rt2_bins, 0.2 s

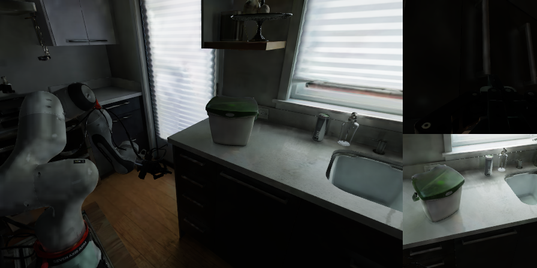R 544 266 -180, 75 -48 -46, -56 -9 -82, 0. Camera 27 -575 548, 61 66 -44, 73 -68 -1

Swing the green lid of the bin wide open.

0 122 126 138 128 127 128 255
